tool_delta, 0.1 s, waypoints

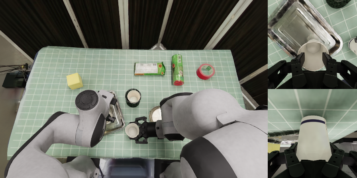R -3 813 74, -87 49 -1, 0 0 -100, 62. L -139 748 137, -1 100 2, 90 2 -43, 42. Camera 876, 1 93 36, 100 -1 0

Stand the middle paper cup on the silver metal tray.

R499500498501500500499 L495506514497496503501
